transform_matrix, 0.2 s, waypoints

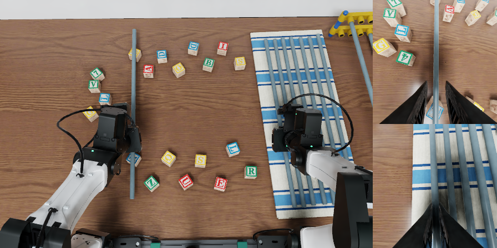R 329 -256 23, 56 3 -83, 4 -100 -1, 12. L 315 191 79, 57 -9 -82, 4 -99 13, 31. Camera 17 31 925, 35 0 -94, -1 -100 0
right matrix: 0.830 0.039 0.556 0.329 0.028 -0.999 0.029 -0.256 0.557 -0.009 -0.830 0.023; gripper: 0.012
left matrix: 0.820 0.041 0.571 0.315 0.110 -0.990 -0.086 0.191 0.562 0.133 -0.816 0.079; gripper: 0.031

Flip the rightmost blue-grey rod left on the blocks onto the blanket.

right matrix: 0.834 0.038 0.551 0.328 0.029 -0.999 0.026 -0.256 0.551 -0.006 -0.834 0.022; gripper: 0.024
